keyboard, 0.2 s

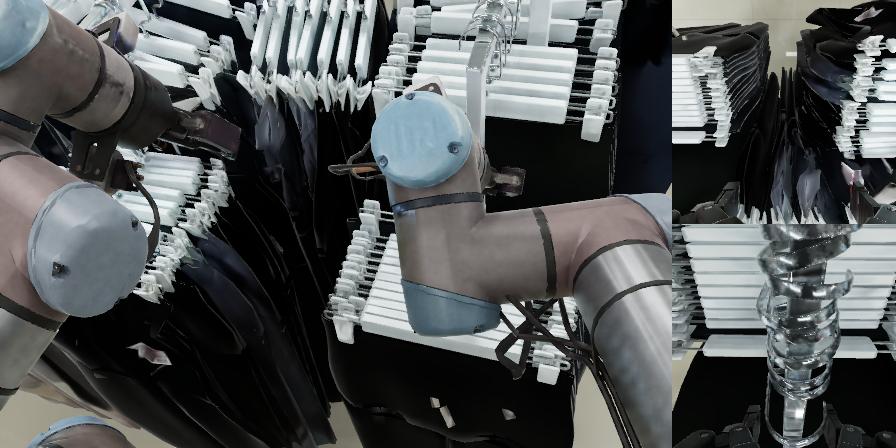R 61 614 527, 19 82 55, -95 0 32, 54. L -240 493 521, 17 88 45, -94 1 34, 88. Camera 1860, -13 78 61, 99 17 0

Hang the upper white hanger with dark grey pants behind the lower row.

R> a1 f5 s2 x10
